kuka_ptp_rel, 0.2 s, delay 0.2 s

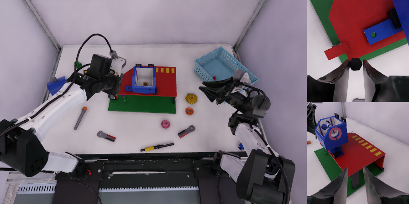R joints -18 64 22 62 -69 19, 291 -233 253, 61 78 13, 79 -61 -1, 25. L joints -25 86 67 -33 0 2, 340 145 162, 58 -28 -77, -46 -89 -2, 19. Camera -89 -10 837, 47 -2 -88, -2 -100 1

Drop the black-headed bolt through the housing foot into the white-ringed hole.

R: GRIP(24.8)
L: PTP_REL {A1 -1.08, A2 -0.59, A3 -3.52, A4 5.75, A5 0.06, A6 -0.66}
L: GRIP(0.0)
